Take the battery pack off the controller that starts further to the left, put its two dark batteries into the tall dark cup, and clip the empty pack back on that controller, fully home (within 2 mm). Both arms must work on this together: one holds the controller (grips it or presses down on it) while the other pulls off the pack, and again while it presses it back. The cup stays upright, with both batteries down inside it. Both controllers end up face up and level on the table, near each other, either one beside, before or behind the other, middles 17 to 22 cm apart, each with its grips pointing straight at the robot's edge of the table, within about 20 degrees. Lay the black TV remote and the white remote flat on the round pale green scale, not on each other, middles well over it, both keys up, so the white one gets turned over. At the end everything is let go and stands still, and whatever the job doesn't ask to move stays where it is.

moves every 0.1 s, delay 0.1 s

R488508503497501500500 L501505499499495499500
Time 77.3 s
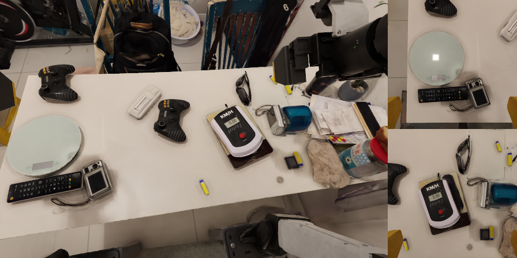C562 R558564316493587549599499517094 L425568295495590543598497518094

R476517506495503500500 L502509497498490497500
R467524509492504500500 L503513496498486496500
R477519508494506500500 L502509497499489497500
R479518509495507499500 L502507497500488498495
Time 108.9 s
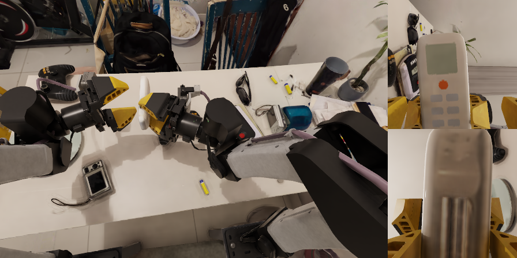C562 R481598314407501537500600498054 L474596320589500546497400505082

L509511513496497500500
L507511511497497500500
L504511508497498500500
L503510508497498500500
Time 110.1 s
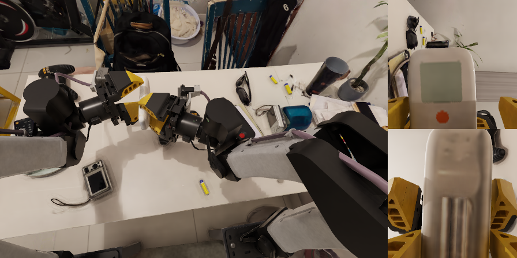C562 R481598314407501537500600498054 L480596325588501548497400506077

L499510503496499500488
L499508502497499500488
L500505501499500500488
L500503501499500500488
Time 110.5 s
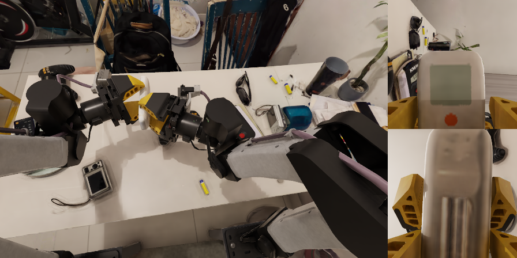C562 R481598314407501537500600498054 L480598326588502548497400509059

L500501500500500500488
L500500500500500500488
L500500500500500500494
L500500500500500500494
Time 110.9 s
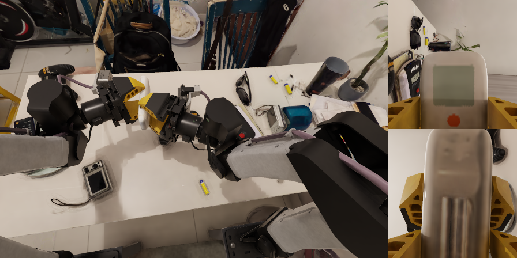C562 R481598314407501537500600498054 L480599326588502548497400509054

L500500500500500500494
L500500500500500500504
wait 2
R500500500500500500522
R500500500500500500522
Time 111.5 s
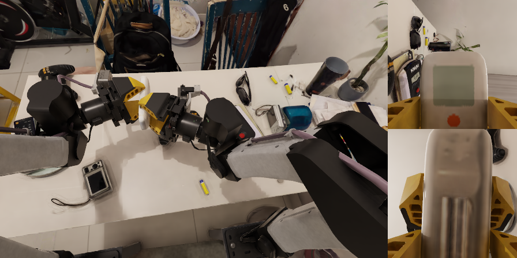C562 R481597314407501537500600499058 L480599326588502548497400509054

R500501500499500499513
R501503499
R501503499
R500505499
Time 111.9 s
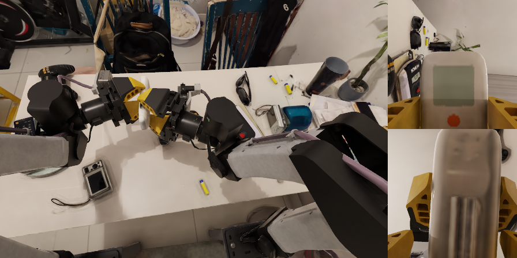C562 R481596314407500537499600499075 L480599326587502548497401510054

R514505494 L489502499500495505500
R529504489 L478505498500489510500
R530503488 L477499497505489511500
R532501485 L469496497509486514500
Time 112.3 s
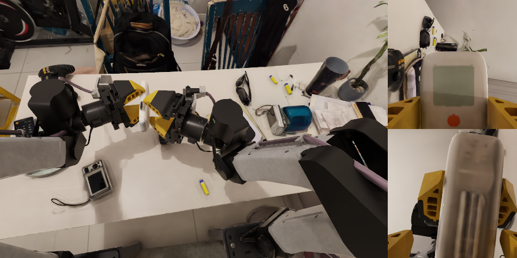C562 R486596313408500539500600499075 L479602326585509551501401517054

R534508479499497499500 L466501495507485515500
R529511481498497499500 L471501495506487513500
R529510480498496499500 L470501496506488516500
R533510478498496499500 L469504495503488518500
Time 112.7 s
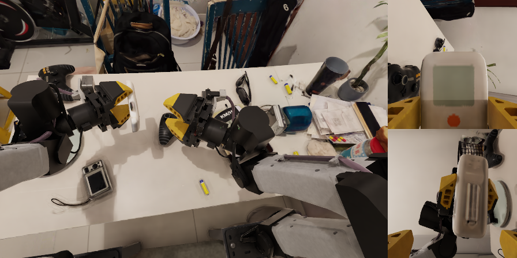C562 R497595310408499540499600500075 L470603325576519562511402517054

R528509479498496499500 L472501496505490516500
R514510483497495498500 L469498497507490519500
R504512487496495498500 L466502496503489521500
R502512490496496498500 L461503496502489524500
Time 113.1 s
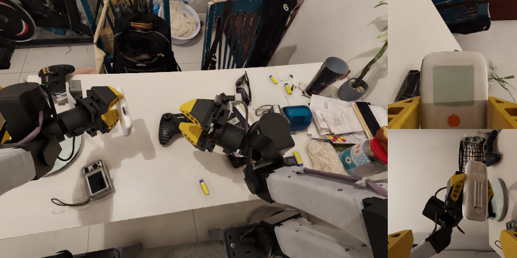C562 R504594307408498539498600502075 L463608323565533568525406523054

R502512492496498499500 L459498500503490526500
R502512493497498499500 L458495503504491528500
R502512493497499499500 L457495503503492528500
R502509496497499499500 L457497502501493528500
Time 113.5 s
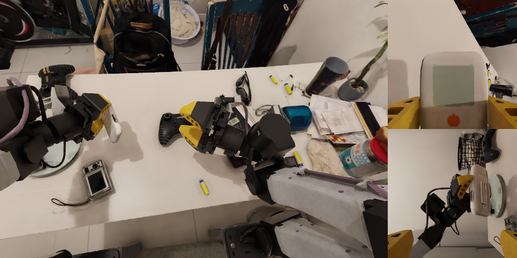C562 R504595306407499538499600501075 L453613321549552570543416533054

R501507498 L457498501499494528500
R500504499 L458498501498495529500
R500504499 L457498501497496528500
R500503500 L457500501495498528500
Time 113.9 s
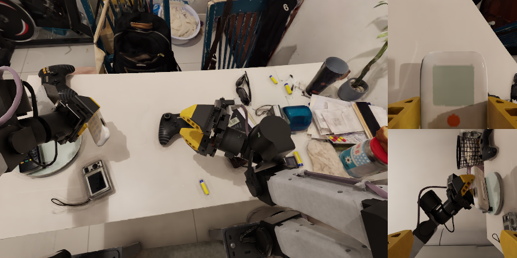C562 R505596305407499537499600499075 L443616320530568567561432541054

R500502500 L456503500492499527500
L457508499490499526500
L457511497489499526500
L458511497487501525500
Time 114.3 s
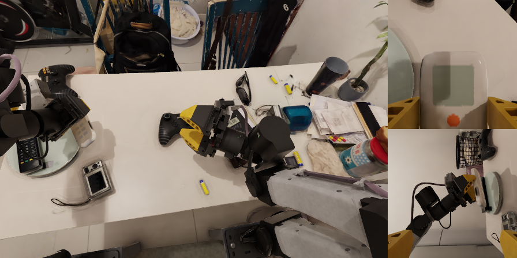C562 R505597305407500537499600499075 L433619319512580559575454547054

L457510496486502524500
L458509497486503523500
L460510496485503523500
L467513496489502518500
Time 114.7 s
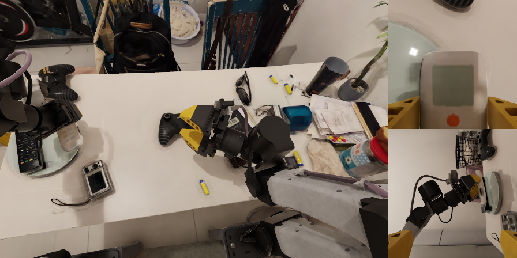C562 R505597305407500537499600498075 L423624318495589544584480550054

L474515497493501513500
L480514497496501509500
L483513497497500506500
L486512495497499504500
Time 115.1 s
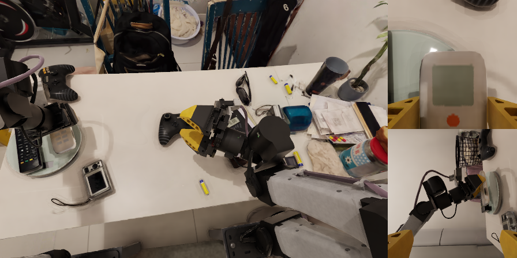C562 R505597305407500537499600498075 L418629318485591538588494548054

L489511495497499503500
L491511495499499502500
L492512495
L493514493
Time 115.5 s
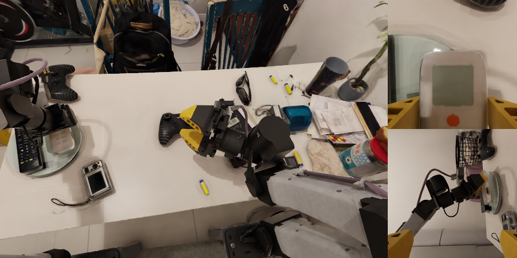C562 R505597305407500537499600498075 L416631319483591537588497547054

L494517490497498500500
L495515490497498500500
L495511490497498500500
L494508491498498501500
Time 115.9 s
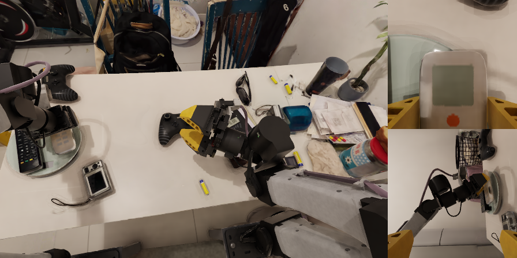C562 R505597305407500537499600498075 L416633319483591537588497547054

L494508491498498501500
L495508491
L495508491
L496506493
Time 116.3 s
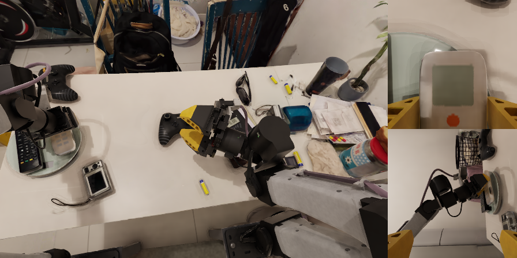C562 R505597305407500537499600498075 L416634319483591536588498547054

L496503496
L498501499
hold
hold
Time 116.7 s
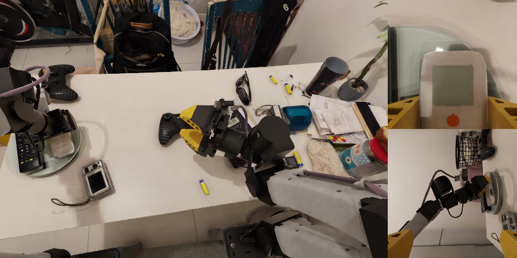C562 R505597305407500537499600498075 L415635317482592535588499548054

hold
L500500500500500500514
L500500500500500500511
L500501500500500499506
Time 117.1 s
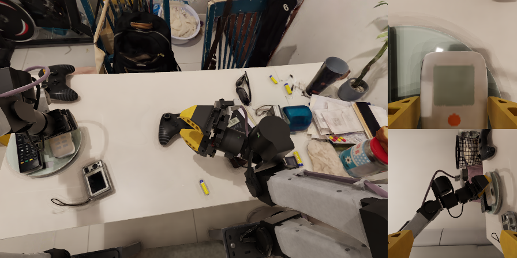C562 R505597305407500537499600498075 L415635317482592535588499548061

hold
hold
hold
L500478503
L499456506
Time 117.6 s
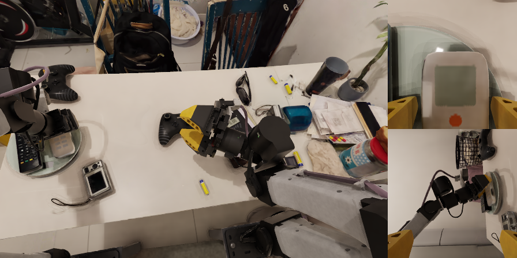C562 R505597305407500537499600498075 L414635317482592534587499548065

L492450523503502500506
L485450543508503502506
L485461545507504502500
L487478541502505500508
